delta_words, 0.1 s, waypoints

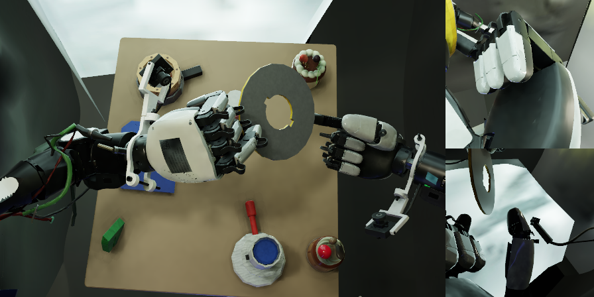R 179 684 266, -52 -62 59, 49 -78 -39, 58, tips 42 115 68, 46 32 75, 22 75 5, 35 74 -9, 46 75 -28. L 58 632 233, 81 58 -6, 55 -79 -28, 3, tips 40 -88 68, 38 -57 70, 22 -73 14, 36 -74 -2, 50 -73 -16. Camera 870, 3 95 31, 100 -3 0

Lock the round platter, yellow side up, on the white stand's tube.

R right 4 down 2 near 6 tipaway 6 ccw 3 tipright 5 open 6t500499500i500501500 L left 3 up 4 near 2 tipnear 18 ccw 4 tipleft 5 close 3t500499500i500501500
